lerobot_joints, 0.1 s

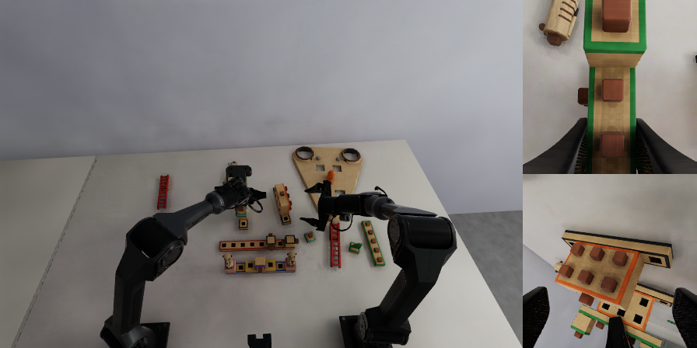R joints -6 107 -50 80 43 24, 383 -186 91, 44 64 -63, -89 24 -38, 91. L joints -40 123 -90 25 43 -55, 424 35 97, 49 0 -87, -1 -100 -1, 31. Camera -96 -35 887, 62 0 -79, -3 -100 -3
{"right_j1.pos": -6.2, "right_j2.pos": 106.9, "right_j3.pos": -50.2, "right_j4.pos": 80.3, "right_j5.pos": 43.0, "right_j6.pos": 23.7, "right_grip.pos": 91, "left_j1.pos": -40.4, "left_j2.pos": 122.9, "left_j3.pos": -90.2, "left_j4.pos": 25.3, "left_j5.pos": 43.4, "left_j6.pos": -55.4, "left_grip.pos": 31}

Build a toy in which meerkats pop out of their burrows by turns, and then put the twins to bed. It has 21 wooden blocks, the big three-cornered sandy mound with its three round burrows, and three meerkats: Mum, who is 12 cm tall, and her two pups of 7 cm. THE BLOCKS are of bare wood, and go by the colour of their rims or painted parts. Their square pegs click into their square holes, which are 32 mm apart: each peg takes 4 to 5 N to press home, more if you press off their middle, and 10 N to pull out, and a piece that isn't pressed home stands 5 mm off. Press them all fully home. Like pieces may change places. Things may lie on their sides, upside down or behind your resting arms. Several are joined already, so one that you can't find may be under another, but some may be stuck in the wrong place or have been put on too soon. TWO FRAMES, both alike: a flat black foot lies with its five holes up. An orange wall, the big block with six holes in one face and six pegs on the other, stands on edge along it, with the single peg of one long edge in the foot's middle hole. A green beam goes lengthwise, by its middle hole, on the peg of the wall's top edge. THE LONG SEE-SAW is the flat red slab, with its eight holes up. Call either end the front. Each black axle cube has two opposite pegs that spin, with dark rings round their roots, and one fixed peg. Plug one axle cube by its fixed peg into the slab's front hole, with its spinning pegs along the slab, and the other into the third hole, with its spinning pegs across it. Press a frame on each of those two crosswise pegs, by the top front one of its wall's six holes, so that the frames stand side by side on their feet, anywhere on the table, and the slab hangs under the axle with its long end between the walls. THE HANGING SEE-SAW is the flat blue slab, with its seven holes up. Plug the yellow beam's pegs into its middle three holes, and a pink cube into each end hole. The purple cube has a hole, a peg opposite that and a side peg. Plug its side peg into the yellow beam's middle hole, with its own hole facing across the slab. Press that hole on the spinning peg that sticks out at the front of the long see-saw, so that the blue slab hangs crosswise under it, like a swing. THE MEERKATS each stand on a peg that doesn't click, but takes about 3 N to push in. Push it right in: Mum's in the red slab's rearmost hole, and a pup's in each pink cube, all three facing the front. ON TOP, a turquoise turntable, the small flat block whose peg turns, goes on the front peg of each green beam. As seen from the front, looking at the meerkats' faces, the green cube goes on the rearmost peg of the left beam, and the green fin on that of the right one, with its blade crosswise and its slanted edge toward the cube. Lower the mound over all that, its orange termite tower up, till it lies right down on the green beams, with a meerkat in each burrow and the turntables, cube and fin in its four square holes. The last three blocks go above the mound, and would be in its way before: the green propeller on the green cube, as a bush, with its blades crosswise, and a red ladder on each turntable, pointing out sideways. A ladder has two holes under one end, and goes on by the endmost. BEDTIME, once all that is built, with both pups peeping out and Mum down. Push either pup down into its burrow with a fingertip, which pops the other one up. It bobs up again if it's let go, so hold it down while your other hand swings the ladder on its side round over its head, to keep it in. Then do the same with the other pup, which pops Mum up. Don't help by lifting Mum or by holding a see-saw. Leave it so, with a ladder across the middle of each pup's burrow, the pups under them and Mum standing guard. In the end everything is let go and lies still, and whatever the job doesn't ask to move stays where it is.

{"right_j1.pos": -6.2, "right_j2.pos": 106.9, "right_j3.pos": -50.2, "right_j4.pos": 80.3, "right_j5.pos": 43.0, "right_j6.pos": 23.7, "right_grip.pos": 91, "left_j1.pos": -43.5, "left_j2.pos": 118.4, "left_j3.pos": -86.9, "left_j4.pos": 26.6, "left_j5.pos": 44.9, "left_j6.pos": -59.7, "left_grip.pos": 0}
